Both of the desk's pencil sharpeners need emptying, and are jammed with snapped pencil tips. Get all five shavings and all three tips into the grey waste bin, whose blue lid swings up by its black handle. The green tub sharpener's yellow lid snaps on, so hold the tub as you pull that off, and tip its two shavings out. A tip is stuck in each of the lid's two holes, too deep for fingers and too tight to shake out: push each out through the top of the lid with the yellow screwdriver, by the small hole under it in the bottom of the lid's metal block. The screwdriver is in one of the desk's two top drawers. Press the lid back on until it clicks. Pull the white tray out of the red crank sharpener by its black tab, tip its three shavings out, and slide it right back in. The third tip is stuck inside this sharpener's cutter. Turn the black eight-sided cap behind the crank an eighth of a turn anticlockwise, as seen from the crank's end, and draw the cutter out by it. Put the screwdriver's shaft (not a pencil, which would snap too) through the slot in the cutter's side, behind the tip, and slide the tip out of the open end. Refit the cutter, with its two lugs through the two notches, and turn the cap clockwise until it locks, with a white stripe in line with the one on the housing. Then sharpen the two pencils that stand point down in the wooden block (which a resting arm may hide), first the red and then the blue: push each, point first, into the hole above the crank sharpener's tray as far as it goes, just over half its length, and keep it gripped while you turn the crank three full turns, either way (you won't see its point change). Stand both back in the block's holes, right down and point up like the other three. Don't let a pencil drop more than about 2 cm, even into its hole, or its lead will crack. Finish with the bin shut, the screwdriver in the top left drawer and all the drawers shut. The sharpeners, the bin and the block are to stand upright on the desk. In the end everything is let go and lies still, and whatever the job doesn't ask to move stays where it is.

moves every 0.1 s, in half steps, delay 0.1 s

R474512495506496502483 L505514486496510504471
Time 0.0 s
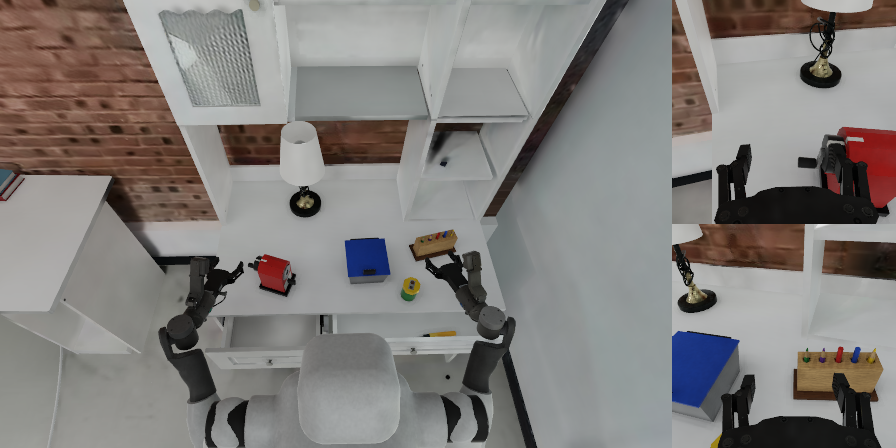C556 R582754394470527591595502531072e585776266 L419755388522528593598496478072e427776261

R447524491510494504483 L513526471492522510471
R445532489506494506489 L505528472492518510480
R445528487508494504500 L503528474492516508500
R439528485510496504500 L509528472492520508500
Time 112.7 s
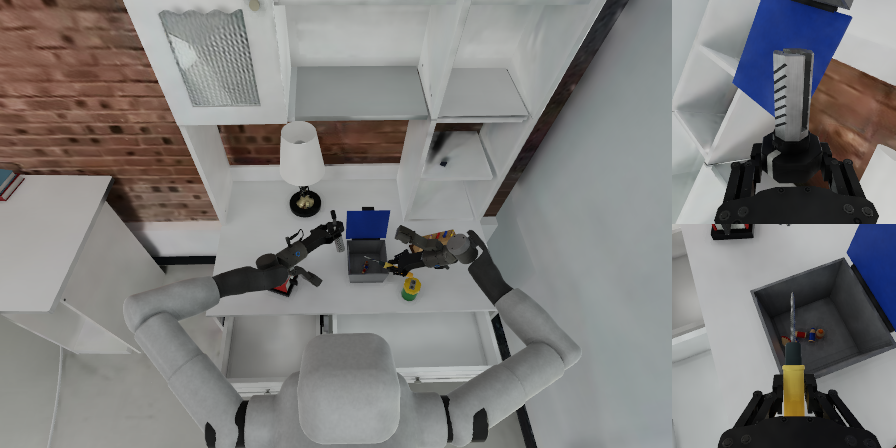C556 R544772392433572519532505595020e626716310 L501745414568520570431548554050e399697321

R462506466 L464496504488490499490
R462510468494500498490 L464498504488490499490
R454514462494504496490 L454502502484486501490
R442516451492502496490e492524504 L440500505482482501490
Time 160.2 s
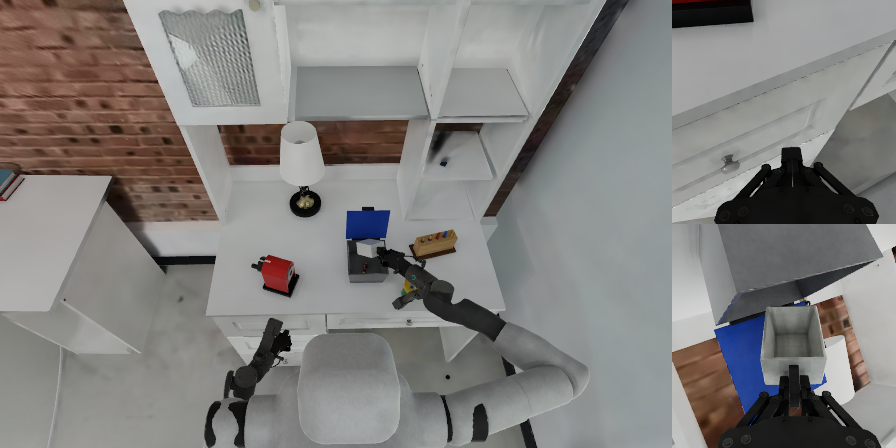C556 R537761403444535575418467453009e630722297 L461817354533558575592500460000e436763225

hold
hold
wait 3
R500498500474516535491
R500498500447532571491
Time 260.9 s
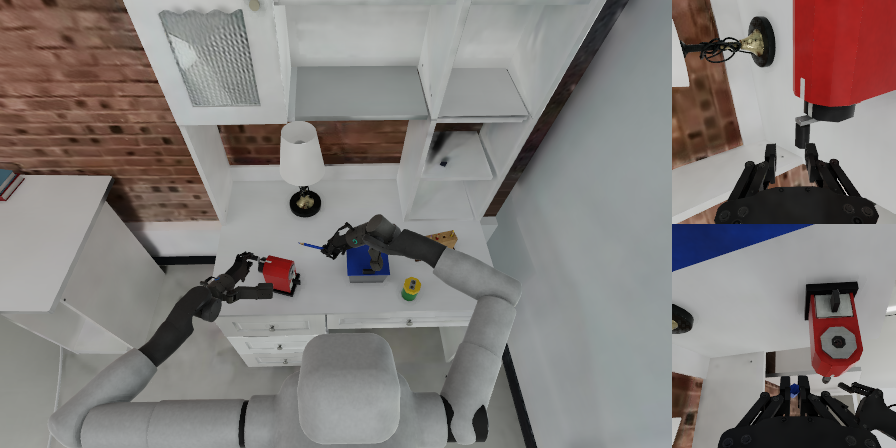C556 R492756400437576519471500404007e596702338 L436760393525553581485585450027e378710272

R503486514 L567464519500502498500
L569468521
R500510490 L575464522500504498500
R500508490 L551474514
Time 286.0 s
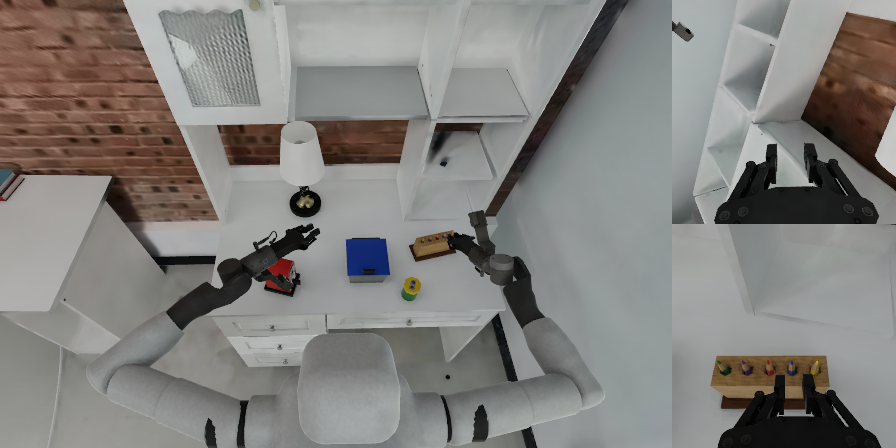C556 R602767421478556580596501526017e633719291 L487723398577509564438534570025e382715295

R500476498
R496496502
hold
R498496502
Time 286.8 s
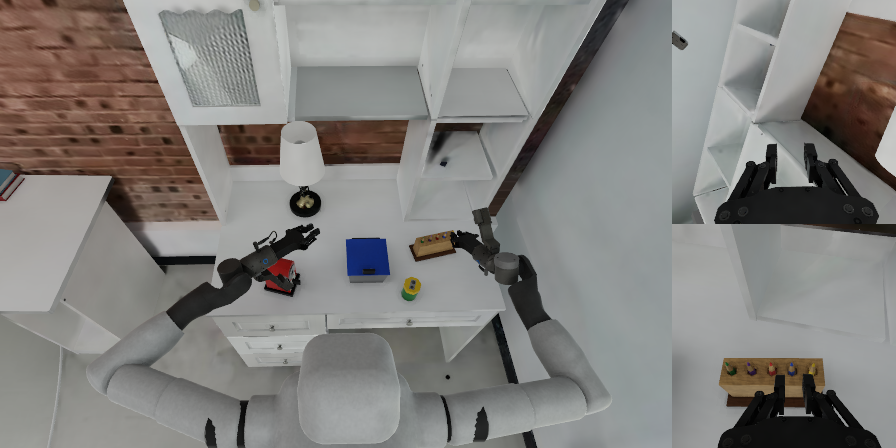C556 R602762420478555580596501527017e633716289 L487723398577509564438534570025e382715295

hold
hold
hold
hold
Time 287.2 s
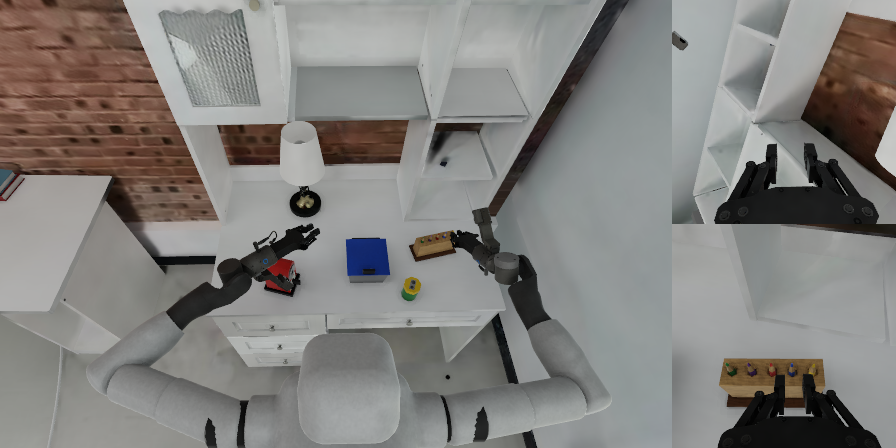C556 R602762420478555580596501527017e633716289 L487723398577509564438534570025e382715295

hold
hold
hold
hold
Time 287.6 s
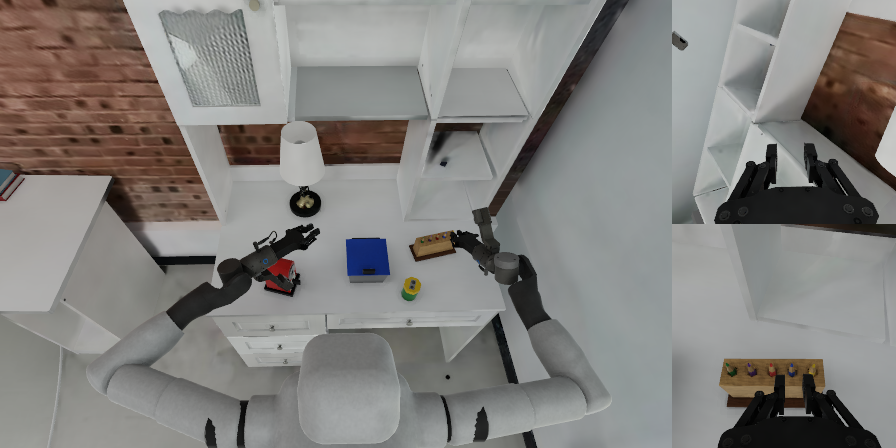C556 R602762420477555580596501527017e633716289 L487723398577509564438534570025e382715295

done
